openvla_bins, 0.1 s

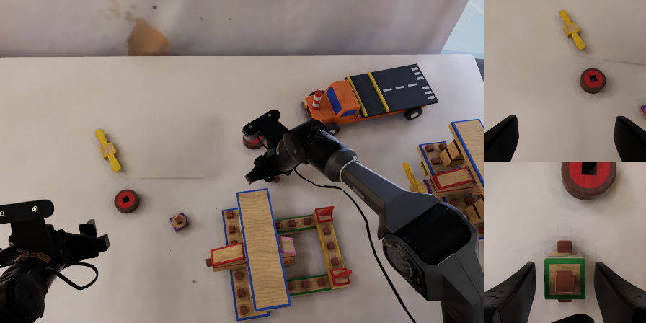R 64 8 903, -19 20 96, 82 -51 27, 47. L -292 115 685, -10 -24 97, 99 -12 7, 77. Camera 845, 0 -48 -88

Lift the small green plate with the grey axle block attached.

128 128 128 128 129 128 11 132 128 129 126 137 116 128
